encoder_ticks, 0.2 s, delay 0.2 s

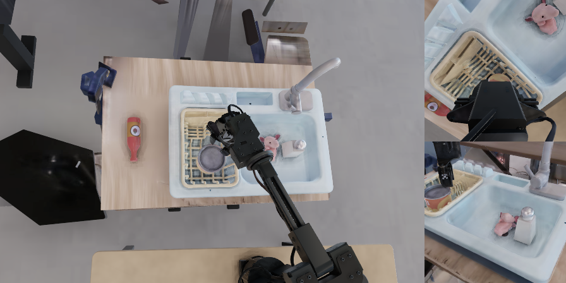R joints 22 6 10 -1 73 67, 297 115 91, 1 -1 -100, -70 -72 0, 22. Camera 141 255 759, 23 -17 -96, -1 -98 18
2296,2112,2165,2035,2879,2805,22

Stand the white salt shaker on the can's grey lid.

2170,2072,2191,2041,2894,2541,31
